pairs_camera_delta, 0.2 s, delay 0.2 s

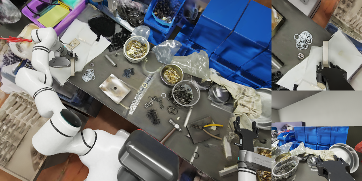R 491 143 728, 32 -81 50, 95 30 -11, 64. L -390 -195 998, -1 10 99, -100 5 -1, 44. Camera 933, 0 -27 -96

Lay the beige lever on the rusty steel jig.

L: position x=+1 y=+1 z=+6 rotation rx=+0.1 ry=+0.0 rz=+0.1 grip=-38
